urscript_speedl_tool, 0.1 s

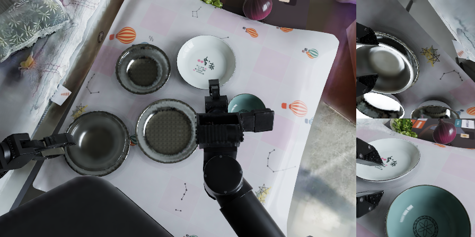R 100 845 304, 6 74 67, 7 67 -74, 17. L -291 818 145, 54 80 25, 71 -60 37, 16. Camera 902, 0 97 26, 100 0 0

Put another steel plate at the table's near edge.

speedl(in_tool([-0.010, 0.001, -0.049, -0.01, -0.07, -0.06]), a=5) # right
rq_move(201) # right
speedl(in_tool([0.031, 0.041, 0.009, -0.05, 0.04, 0.00]), a=5) # left
rq_move(184) # left
